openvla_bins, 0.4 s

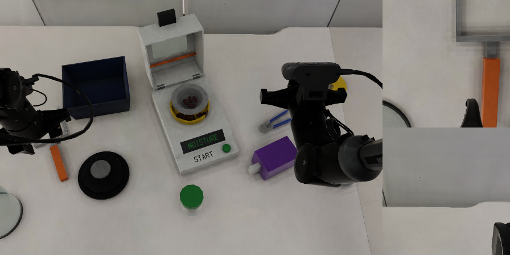R 193 -108 665, -1 -74 67, 100 -1 0, 0. L -295 30 707, -4 40 92, 90 -39 21, 47. Camera 713, 0 -49 -87

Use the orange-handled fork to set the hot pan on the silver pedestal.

128 128 128 128 128 128 0 128 131 136 128 128 128 122
